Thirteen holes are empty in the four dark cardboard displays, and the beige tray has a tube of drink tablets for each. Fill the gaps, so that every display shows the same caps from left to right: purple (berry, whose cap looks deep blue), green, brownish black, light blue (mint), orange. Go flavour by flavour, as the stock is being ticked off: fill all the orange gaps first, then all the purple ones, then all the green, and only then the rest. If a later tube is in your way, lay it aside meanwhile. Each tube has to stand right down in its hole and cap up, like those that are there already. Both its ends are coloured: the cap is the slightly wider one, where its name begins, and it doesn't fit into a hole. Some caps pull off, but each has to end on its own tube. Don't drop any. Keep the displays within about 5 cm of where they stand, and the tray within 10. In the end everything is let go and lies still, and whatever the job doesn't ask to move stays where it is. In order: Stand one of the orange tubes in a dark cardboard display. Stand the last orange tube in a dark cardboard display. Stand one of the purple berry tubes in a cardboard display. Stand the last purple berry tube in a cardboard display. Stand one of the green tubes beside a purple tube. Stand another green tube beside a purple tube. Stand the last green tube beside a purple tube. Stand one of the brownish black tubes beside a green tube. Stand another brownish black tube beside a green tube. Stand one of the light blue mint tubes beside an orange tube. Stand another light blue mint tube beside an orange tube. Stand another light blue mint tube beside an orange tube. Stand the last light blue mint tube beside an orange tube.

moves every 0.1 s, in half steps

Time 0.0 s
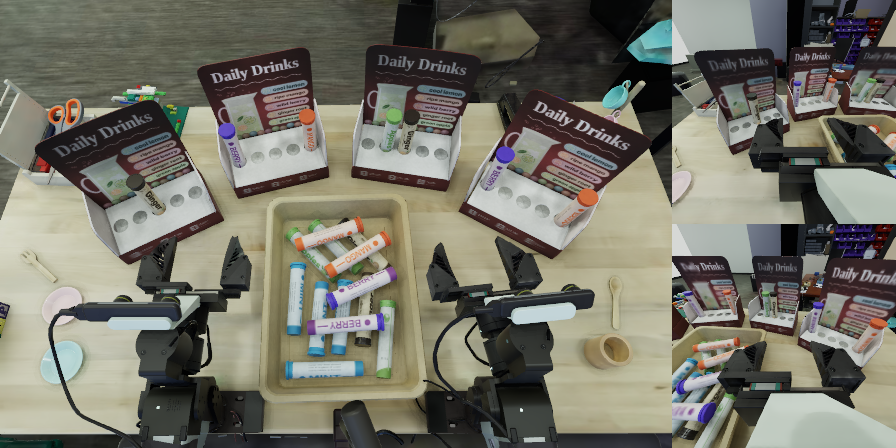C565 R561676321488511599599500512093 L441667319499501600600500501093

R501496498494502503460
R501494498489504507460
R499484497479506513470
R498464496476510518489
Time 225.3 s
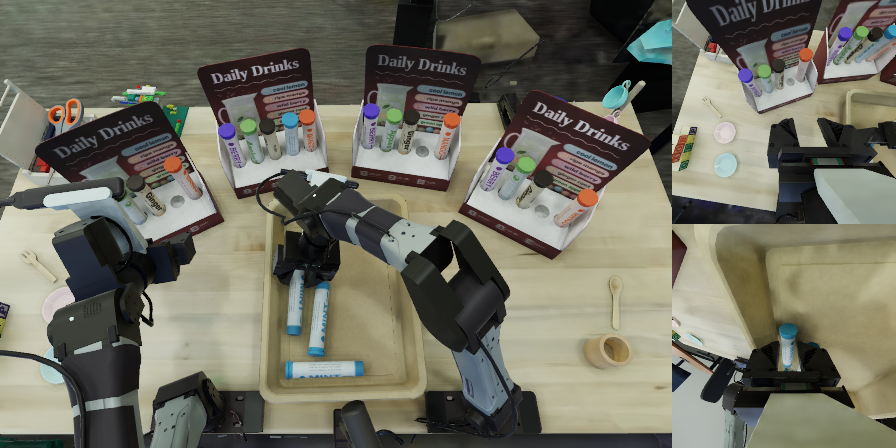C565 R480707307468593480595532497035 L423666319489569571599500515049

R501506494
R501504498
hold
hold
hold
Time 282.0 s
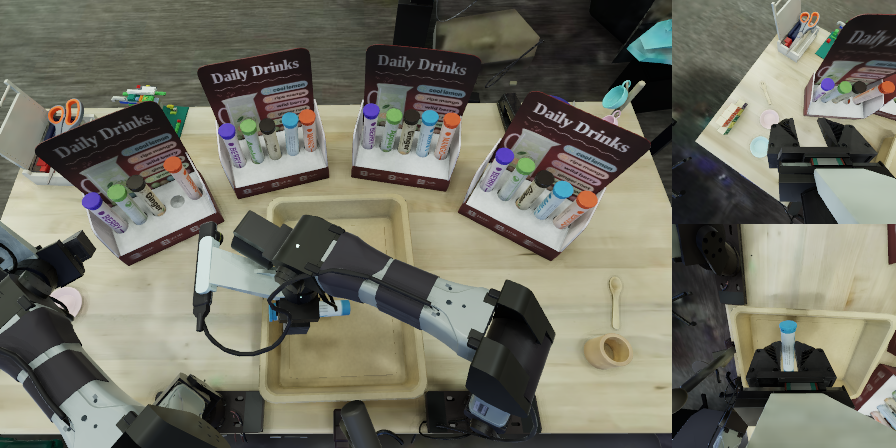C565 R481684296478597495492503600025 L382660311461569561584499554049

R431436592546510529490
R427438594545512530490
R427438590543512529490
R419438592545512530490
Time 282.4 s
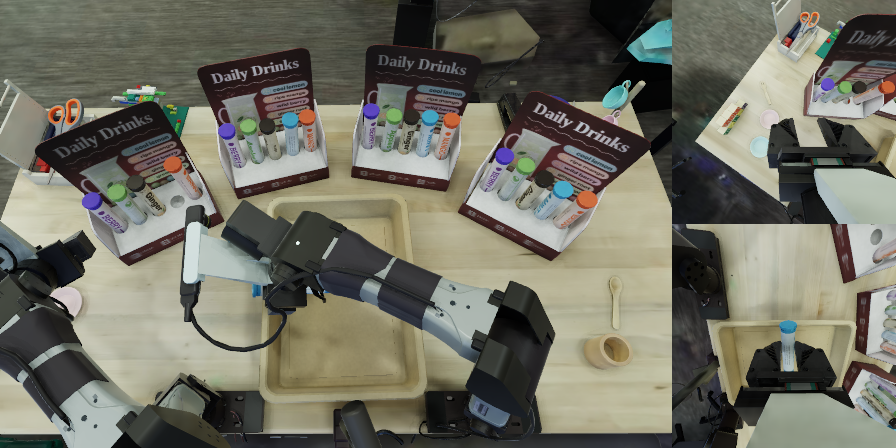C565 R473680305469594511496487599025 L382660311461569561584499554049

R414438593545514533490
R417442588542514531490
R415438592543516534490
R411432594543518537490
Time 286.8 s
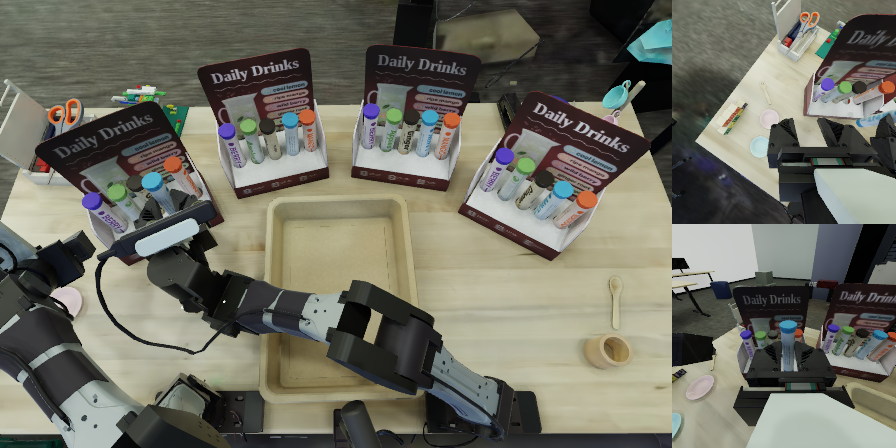C565 R423663339452507587588502548025 L382660311461569561584499554049

R498496496
R498502496
R498504496
R498504496
R498504496
R498504496
R498504496
R498504496
R499504497
R499504497
R498504499
R498504499
hold
R500504500
R496508507
R491512516502502501490
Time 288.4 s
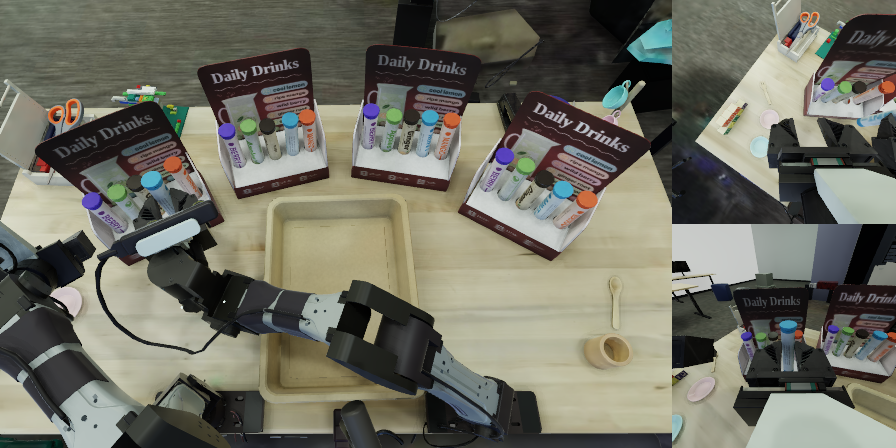C565 R423662339452506587588503548025 L382660311461569561584499554049

R478524534507504504490
R468532551510506506490
R477528547509506505490
R484524548509506505490
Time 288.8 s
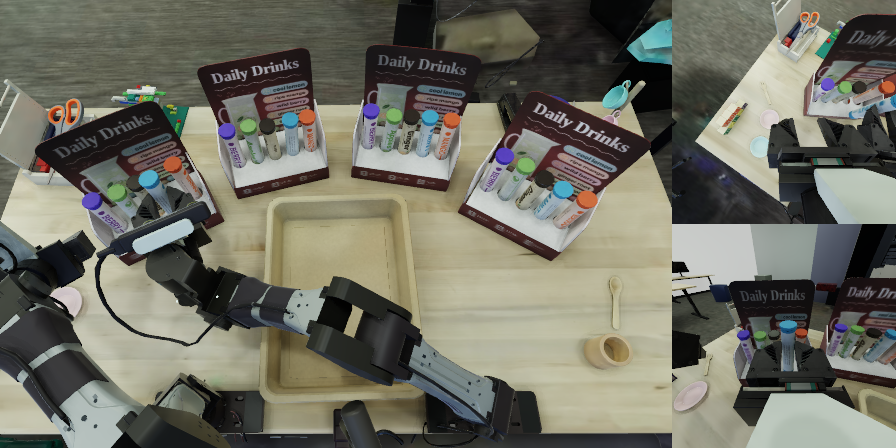C565 R419670344453504588588501547025 L382660311461569561584499554049

R485506542510504510490
R481490540513504514490
R485494533509504512490
R490500529508504509490
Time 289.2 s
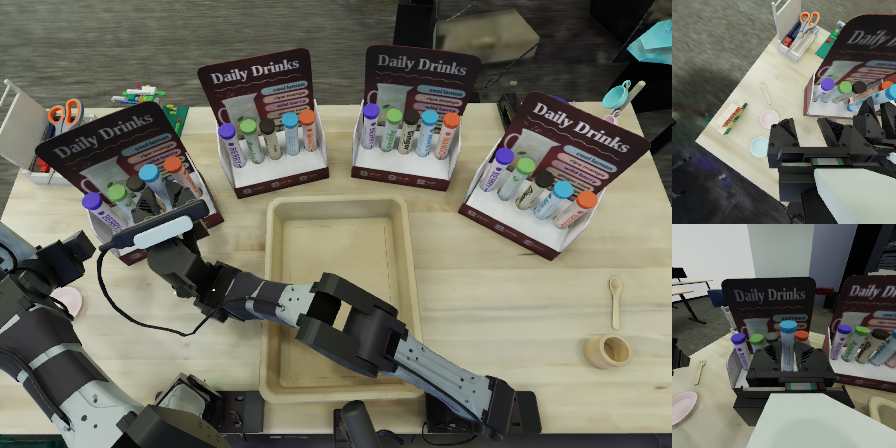C565 R416671349455500589589502545025 L382660311461569561584499554049

R492502526507502508490
R492502526507502508490
R493502524506502506490
R494500522506502506490
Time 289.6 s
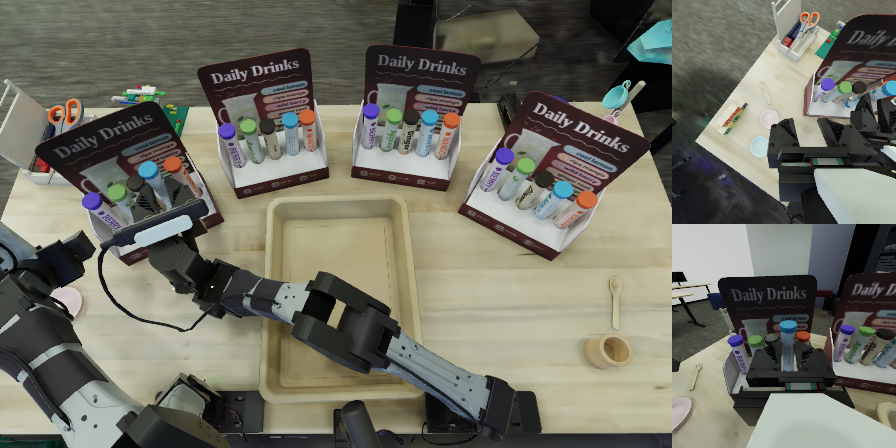C565 R415673352455497589589502545025 L382660311461569561584499554049

R495500520506502506490
R492502521505502507490
R494502518504502505490
R499500513
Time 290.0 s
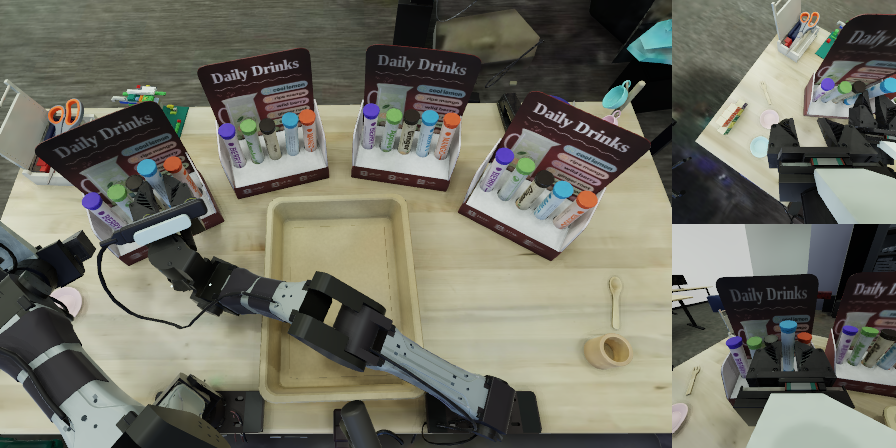C565 R413673354456496590590503544025 L382660311461569561584499554049

R503500511
R501498510
R501498510
R501498510
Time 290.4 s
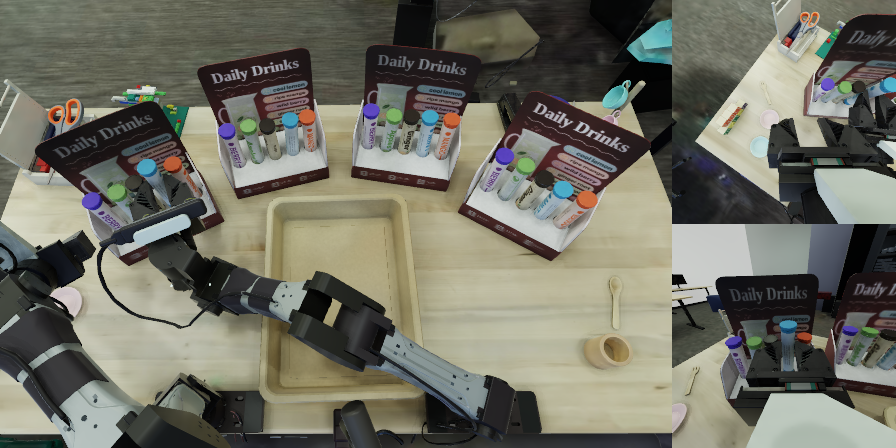C565 R413673354456495590590503544025 L382660311461569561584499554049

R502498508
R501500505
hold
hold
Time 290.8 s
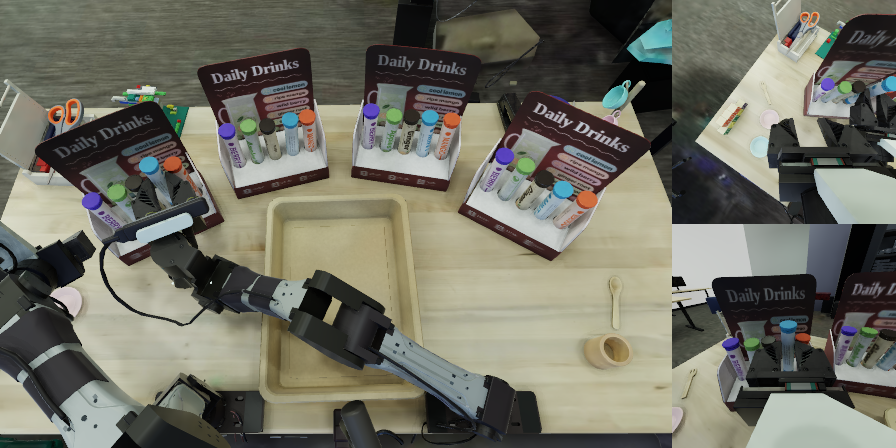C565 R414673355457494590590503543025 L382660311461569561584499554049

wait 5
R498504499
R498506499
R497510501
R498514499
R498516499
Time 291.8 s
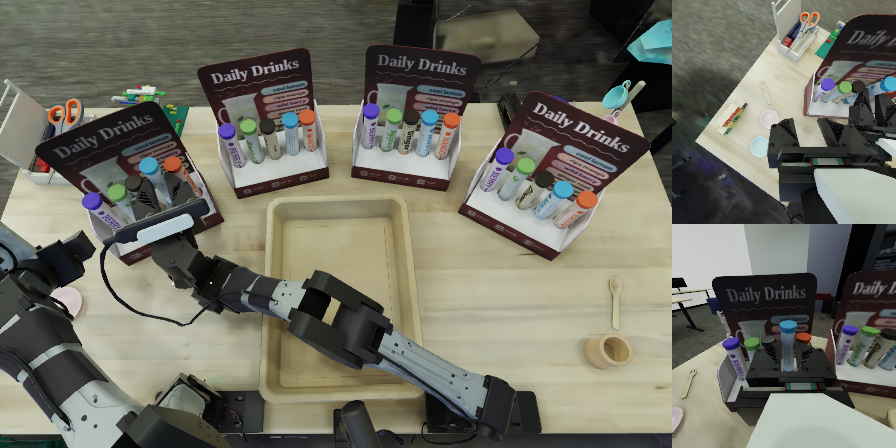C565 R413674355457494590590503544025 L382660311461569561584499554049

R498516499499500497490
R498518499
R498520499498500496490
R497524501
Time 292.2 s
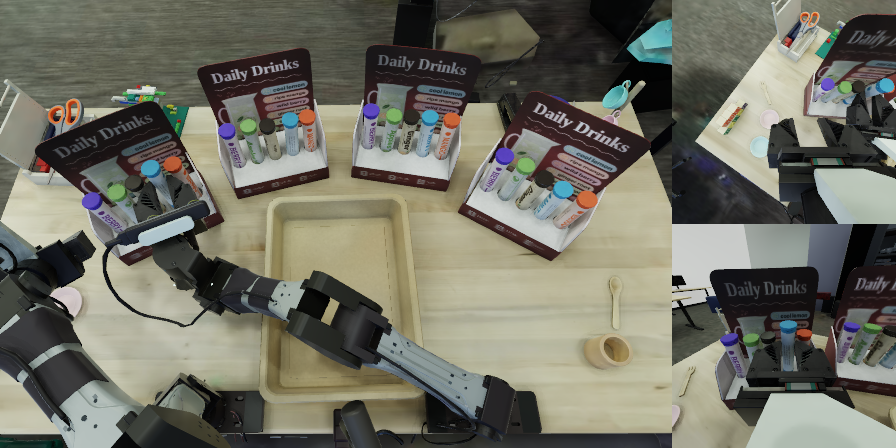C565 R413676355457495590590503544025 L382660311461569561584499554049

R497524501
R497522501
R497522501498500496490
R497518501
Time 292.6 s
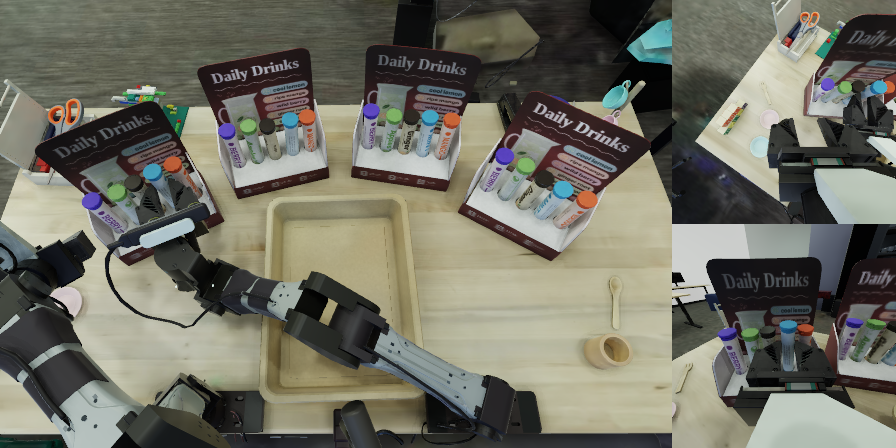C565 R413680355456496590590502544025 L382660311461569561584499554049

R497516501
R497518501
R499520502
R500518500
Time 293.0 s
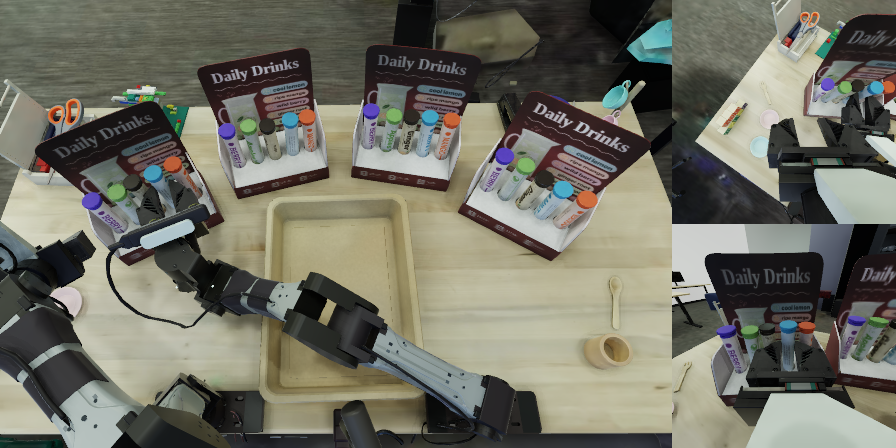C565 R412682355456496590590501544025 L382660311461569561584499554049

R500512500
R500504500
hold
hold
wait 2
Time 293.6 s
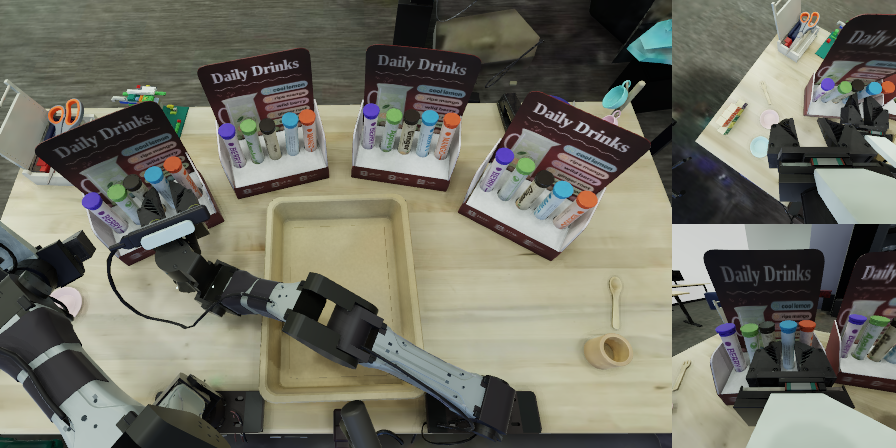C565 R412682355456496590590501544025 L382660311461569561584499554049

R502502501498500499514
R500502500498500499514
R500504500498500499512
R502504501
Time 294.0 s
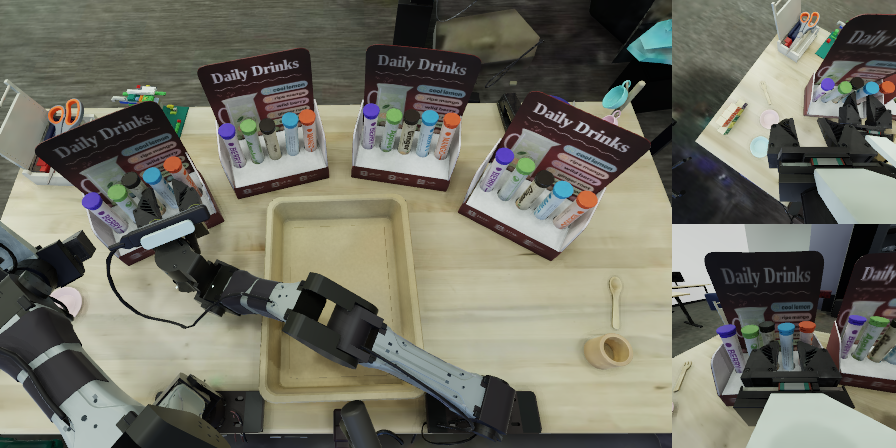C565 R412682355456496590590502544038 L382660311461569561584499554049

R502508501
R500508500
R506500494
R511494485
R515494474497502498500
R518482464496502502500
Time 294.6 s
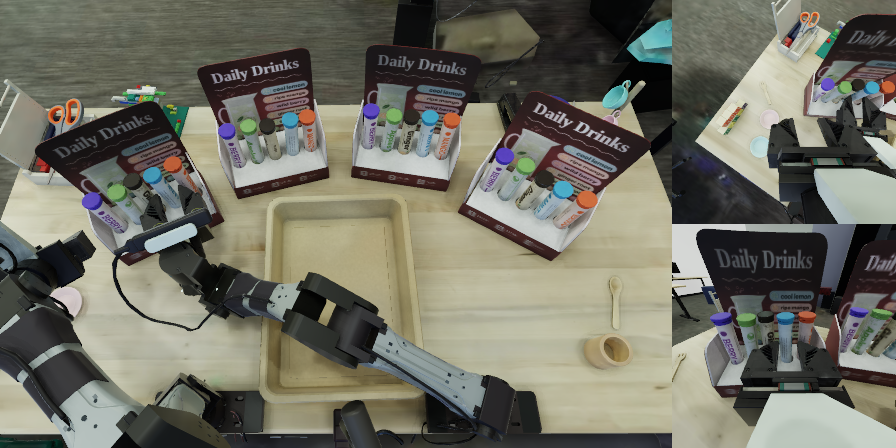C565 R414688355456500590590498544038 L382660311461569561584499554049

R525454457496504507500
R527436442495502509500
R529428426492502507511
R531430423490500506511
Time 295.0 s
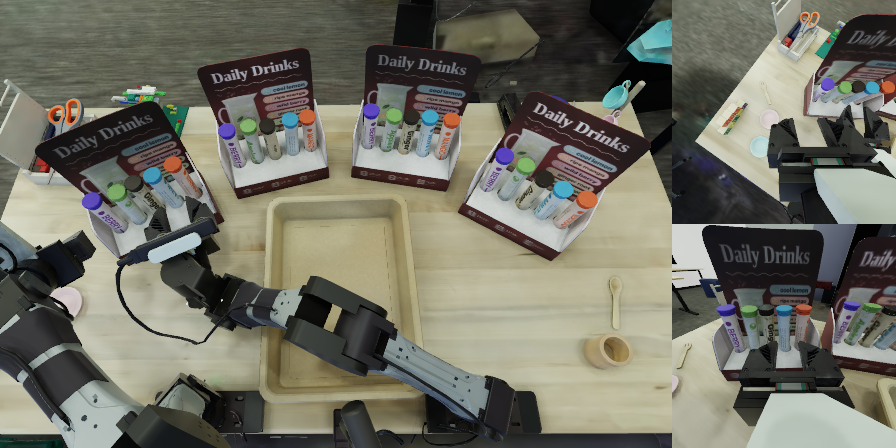C565 R418686347456505590590498544046 L382660311461569561584499554049

R527444442491502504506
R525454457488504500500
R523464467485504494500
R524464475481504489500
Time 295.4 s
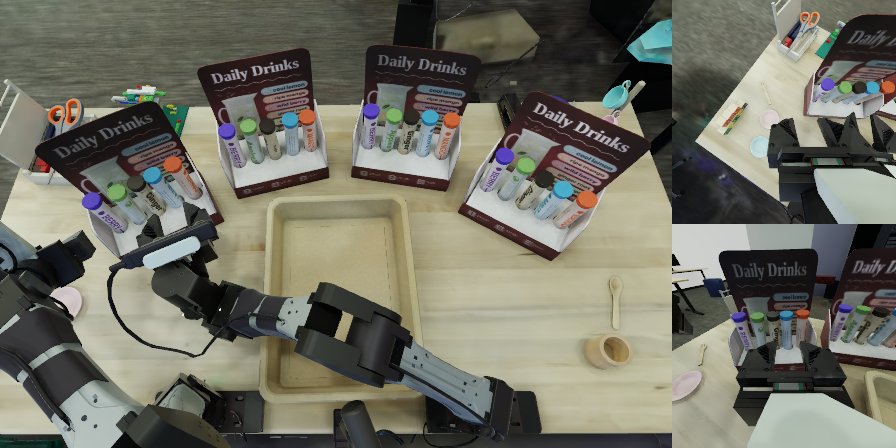C565 R420681341455510589589502545049 L382660311461569561584499554049

R518452476479504488500
R515446481480504491500
R512442484483502493500
R512450484487502495500
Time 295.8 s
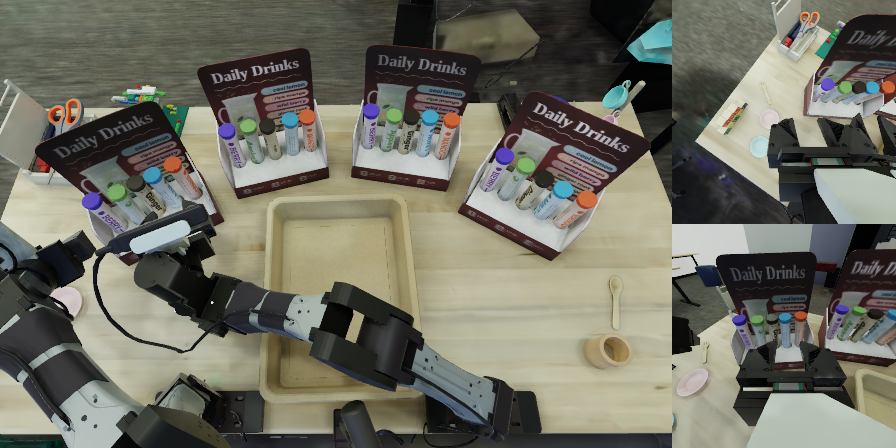C565 R421676339457520588590502543049 L382660311461569561584499554049

R512458484490500494500
R509468484493500496500
R508470486
R507464488
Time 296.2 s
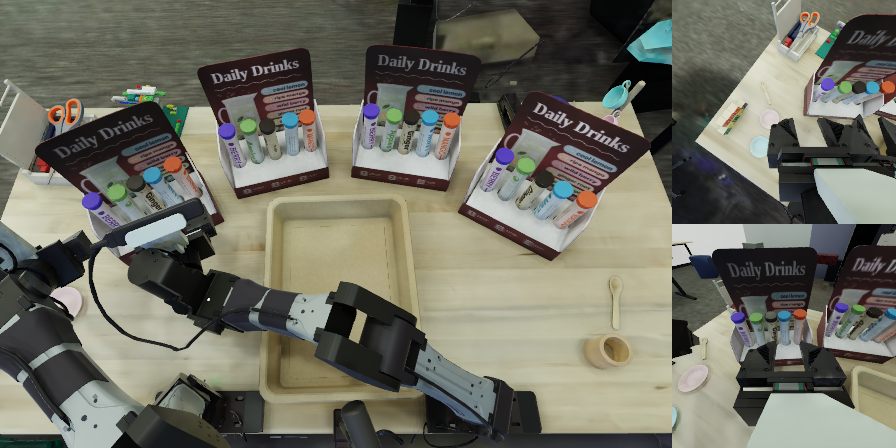C565 R422677339458525587590500543049 L382660311461569561584499554049

R504458489
R504454489
R503454490
R501464491
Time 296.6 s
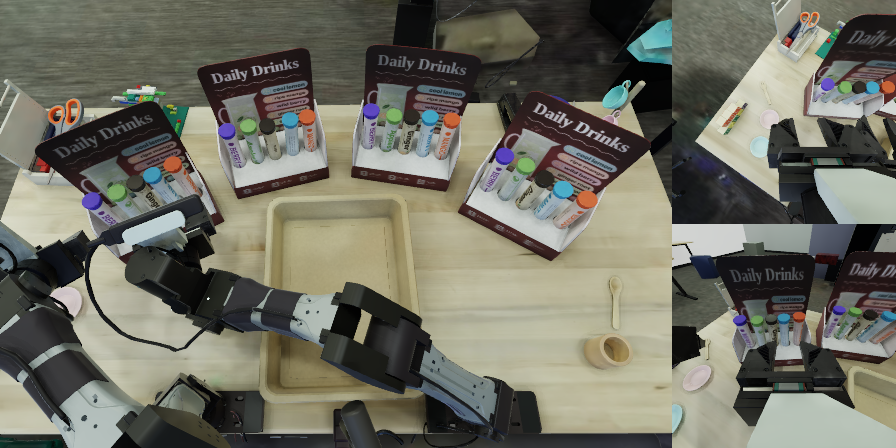C565 R422672338457524587590501544049 L382660311461569561584499554049

R500482496
hold
R503516502
R502516504
R502516504
R502516504
R502514504
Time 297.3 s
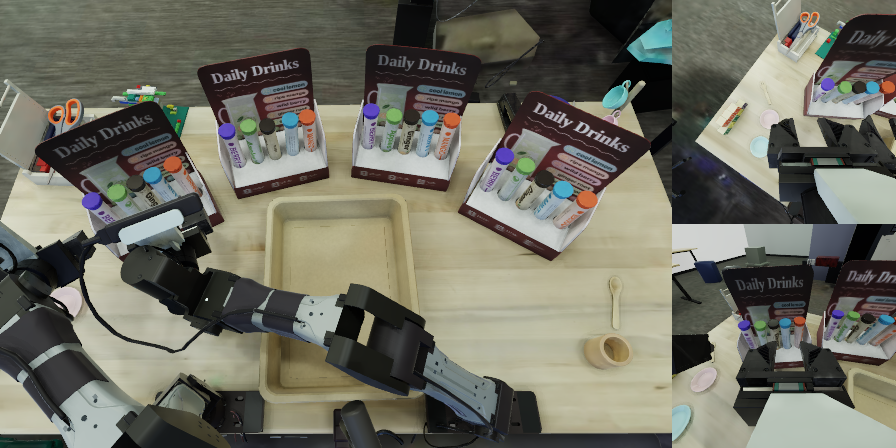C565 R422669337457523587590503544049 L382660311461569561584499554049

R501514503
R502514501
R502514501
R500514500
R500514500
R500514500
R499512502
R500512500
R500512500
R500512500
R500510500
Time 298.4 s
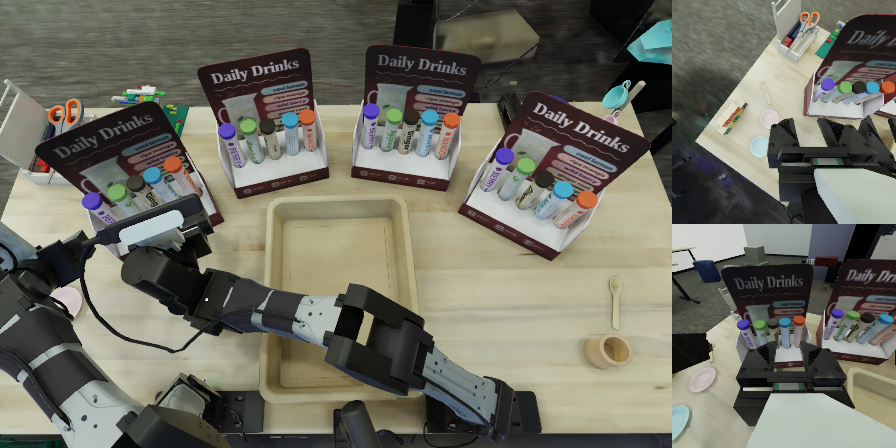C565 R422670337457523587590502543049 L382660311461569561584499554049

R500506500
hold
hold
hold
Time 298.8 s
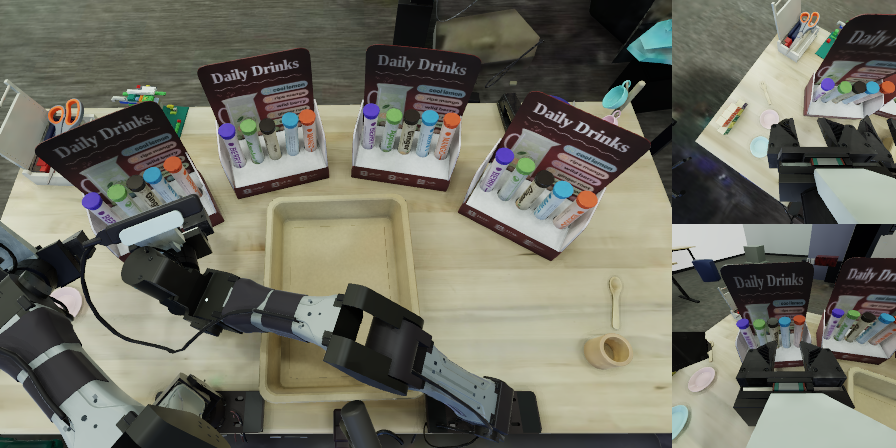C565 R422671337457523587590502543049 L382660311461569561584499554049

hold
hold
hold
hold
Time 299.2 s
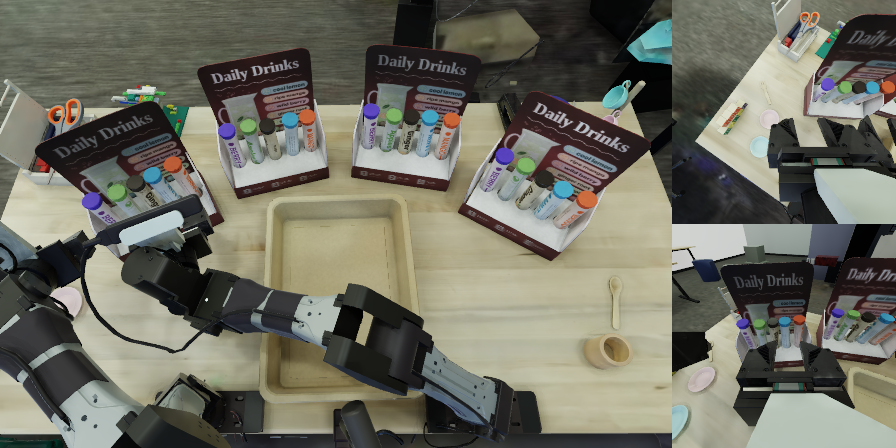C565 R422671337457523587590502543049 L382660311461569561584499554049

hold
hold
hold
hold
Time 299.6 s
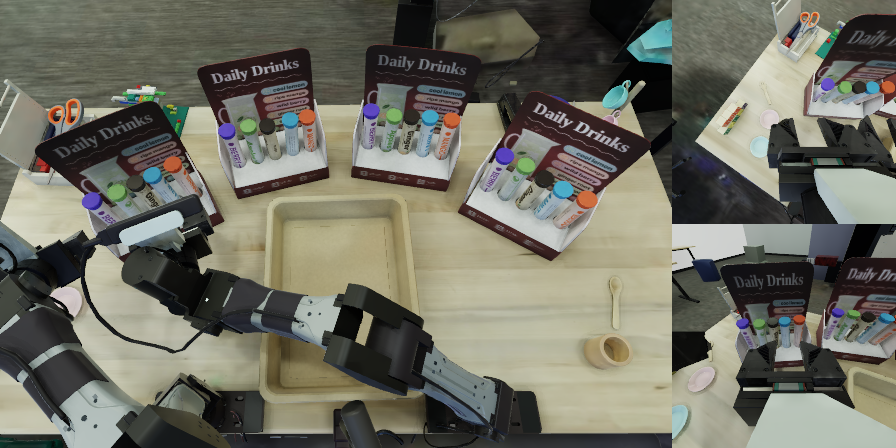C565 R422671337457524587590502543049 L382660311461569561584499554049

hold
hold
hold
hold
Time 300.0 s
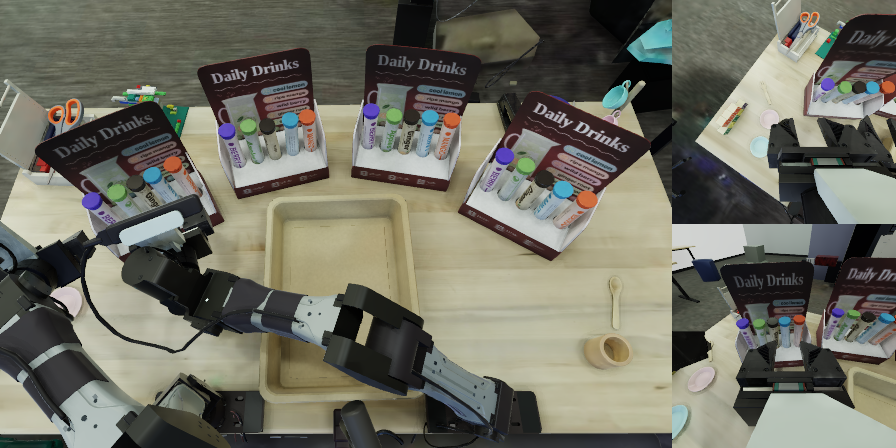C565 R422671337457524587590502543049 L382660311461569561584499554049

done
